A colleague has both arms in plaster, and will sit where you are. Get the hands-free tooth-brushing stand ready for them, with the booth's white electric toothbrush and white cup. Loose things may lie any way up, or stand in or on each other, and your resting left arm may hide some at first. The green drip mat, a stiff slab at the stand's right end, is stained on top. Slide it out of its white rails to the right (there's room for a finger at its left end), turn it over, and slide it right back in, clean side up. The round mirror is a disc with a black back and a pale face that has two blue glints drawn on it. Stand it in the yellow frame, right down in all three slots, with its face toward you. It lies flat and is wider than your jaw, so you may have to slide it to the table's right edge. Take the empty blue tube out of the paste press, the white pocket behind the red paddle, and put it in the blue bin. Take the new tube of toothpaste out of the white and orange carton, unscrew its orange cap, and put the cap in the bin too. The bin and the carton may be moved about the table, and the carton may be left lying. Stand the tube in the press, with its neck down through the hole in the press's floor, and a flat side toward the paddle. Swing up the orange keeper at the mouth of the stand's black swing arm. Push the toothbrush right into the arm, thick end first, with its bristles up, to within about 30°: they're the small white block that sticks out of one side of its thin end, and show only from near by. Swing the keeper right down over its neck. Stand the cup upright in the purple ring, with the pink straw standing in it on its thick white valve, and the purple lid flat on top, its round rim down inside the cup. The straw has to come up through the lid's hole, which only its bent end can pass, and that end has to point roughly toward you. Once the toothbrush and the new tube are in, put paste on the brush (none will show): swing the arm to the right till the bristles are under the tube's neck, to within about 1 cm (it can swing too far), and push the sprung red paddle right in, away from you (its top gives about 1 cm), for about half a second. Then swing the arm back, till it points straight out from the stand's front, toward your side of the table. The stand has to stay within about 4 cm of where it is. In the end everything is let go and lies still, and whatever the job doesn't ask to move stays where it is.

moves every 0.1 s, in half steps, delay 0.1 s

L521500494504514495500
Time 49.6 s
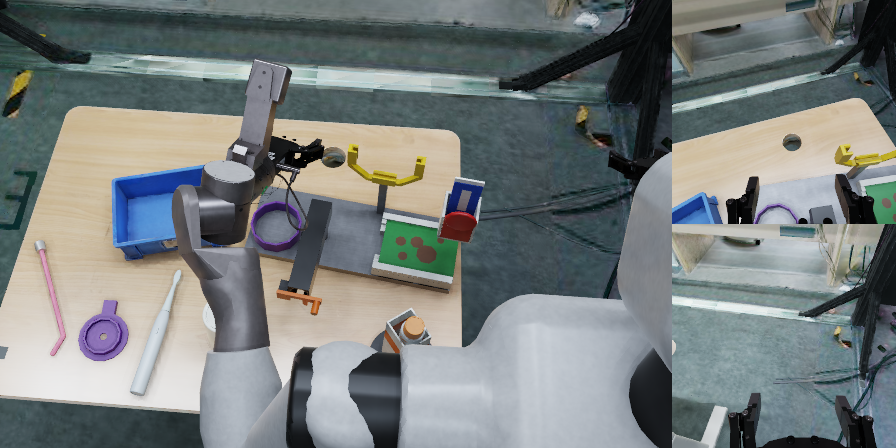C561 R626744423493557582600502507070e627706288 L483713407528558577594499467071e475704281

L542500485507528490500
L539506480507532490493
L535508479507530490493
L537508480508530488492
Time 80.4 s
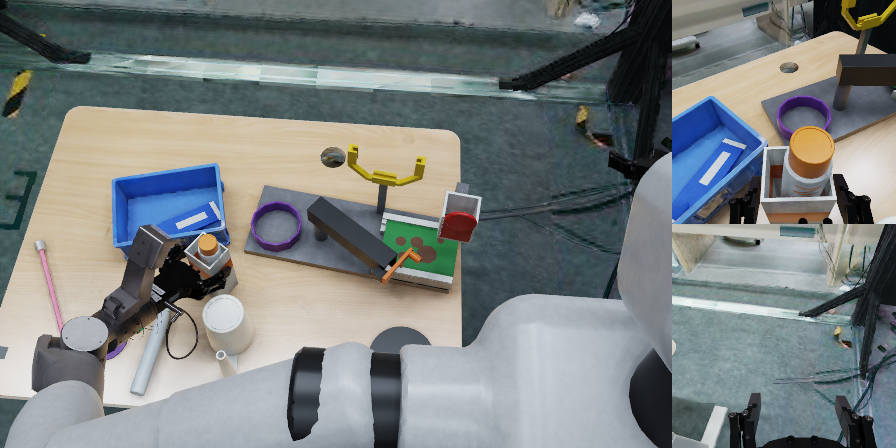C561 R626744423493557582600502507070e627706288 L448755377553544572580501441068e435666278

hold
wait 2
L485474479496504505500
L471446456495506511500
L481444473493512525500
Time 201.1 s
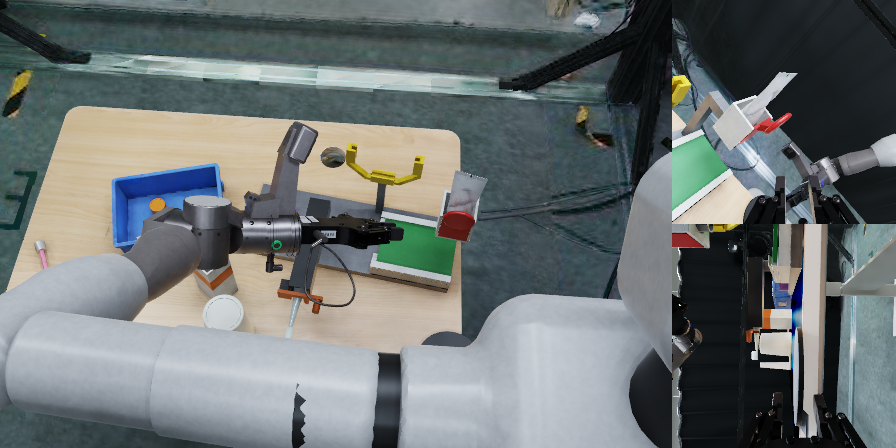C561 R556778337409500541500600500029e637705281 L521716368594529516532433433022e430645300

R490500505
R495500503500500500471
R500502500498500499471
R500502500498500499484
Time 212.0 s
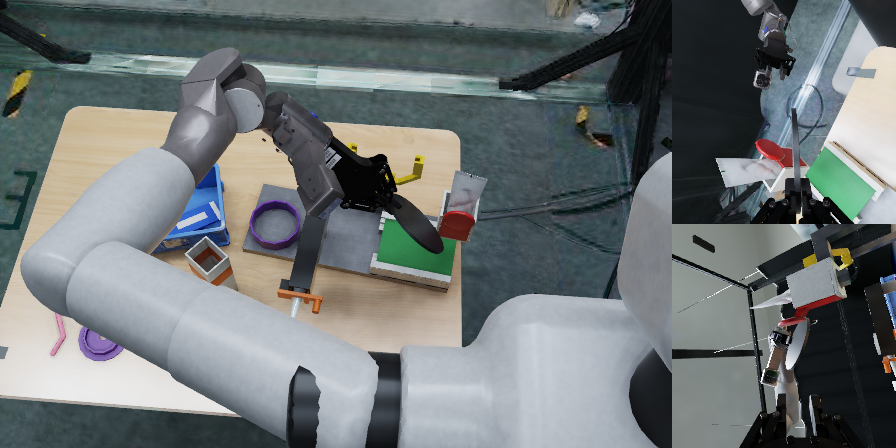C561 R568735351425463555448584485022e649700270 L520711377573563474432562461005e440650324

R505498504 L474484559482478520497
R505498504 L480482561484474520496
R503496503 L485484556484472520497
R503496503 L492486550484472518497e512466522
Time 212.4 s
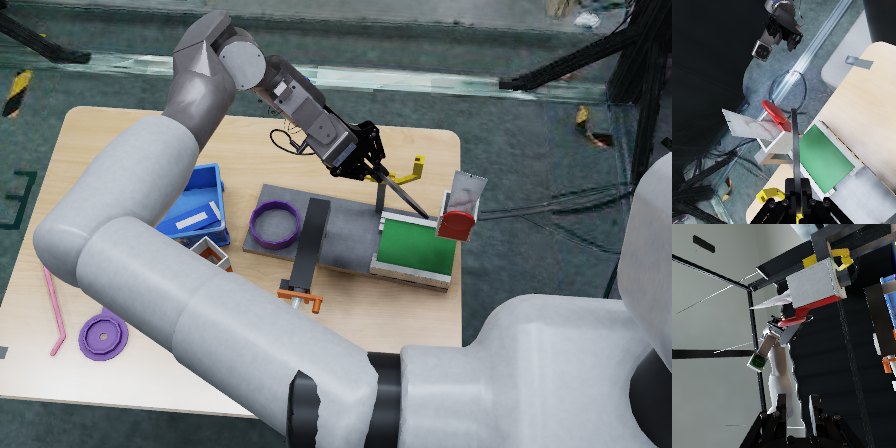C561 R568735351425463555448584486022e649700270 L516709388568570477433546442005e443646329

R503496505e492504491 L495486546484470518496e512460522
R505498506e490504491 L493488544485470521497
R505496506 L495486544486470519497
R503498503 L498488543487470517497
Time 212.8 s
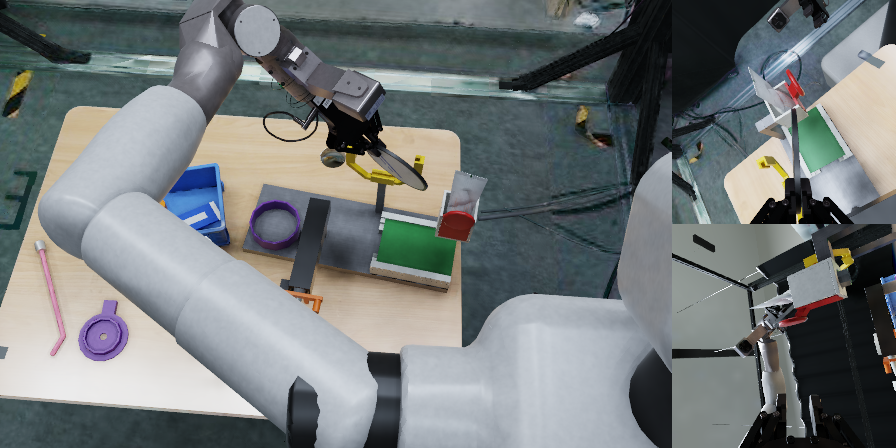C561 R568735351425463555448584486022e648700269 L515707397562576482443529423005e446641334

R503498503 L498488543485470516497
R503498503 L498488541485470516496e522466523
R503498503 L498486543487468517497e524462524
R503498503 L493494544486468519496
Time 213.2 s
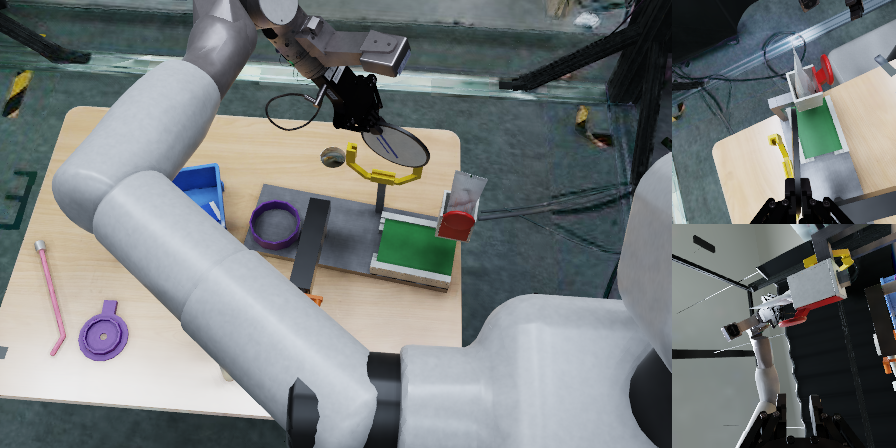C561 R568735351425463555448584486022e648700269 L515705405557581486459513410005e450637338

R503498503 L496500541487470517497
R503498503 L499502525491484510497
R501498502 L499510512496494505497
L498518508497496503496e512486508
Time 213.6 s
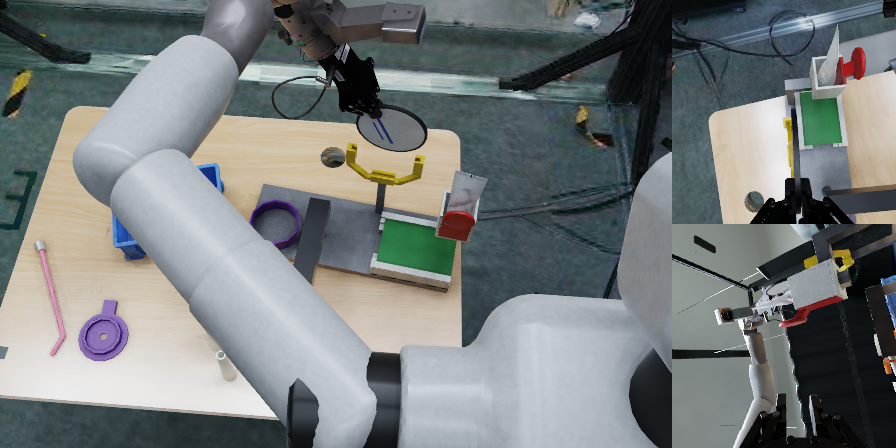C561 R568735351425463555448584486022e648700269 L515705412551585489474503404005e455634342

L497522503497496503496e510486507
L492518506
Re492502491 L496514505499496502496
Re490504491 L499514504
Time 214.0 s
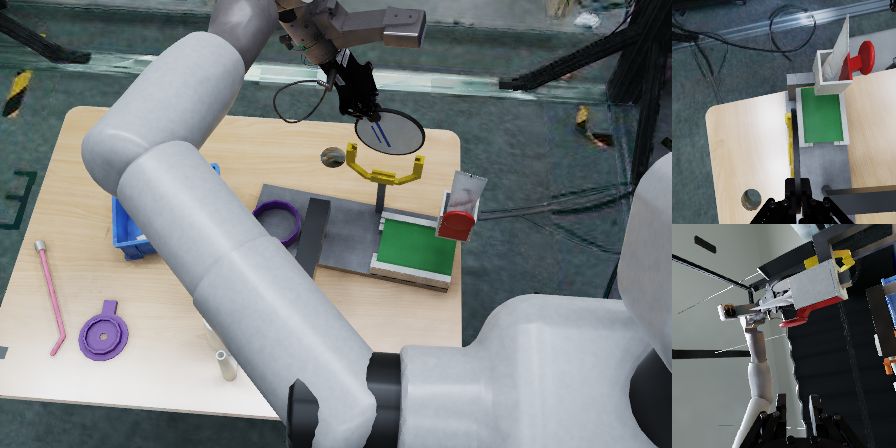C561 R568735351425462555448584486022e648700269 L514709413549586489476501403005e457632344

L499516502498496501496
L499516504e510488507
L498510501e509484505
L491504502
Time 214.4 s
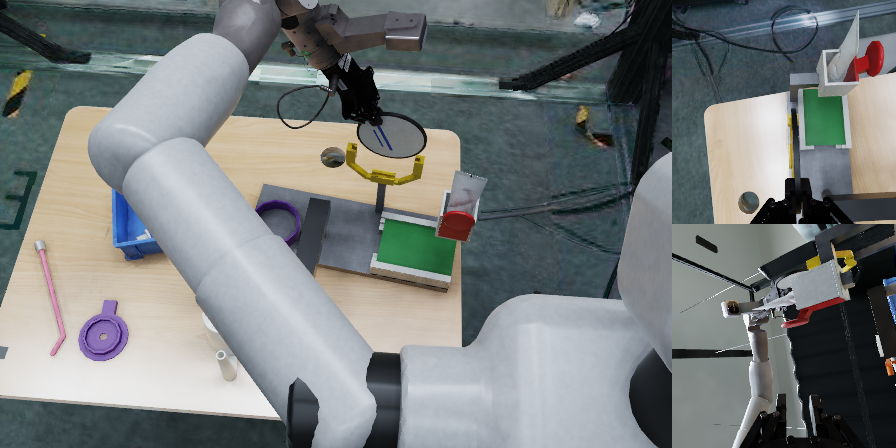C561 R569735351426462555447584486022e647701268 L515711413550586489478500402005e458632344

L497498503
hold
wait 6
L498506499
L498512499
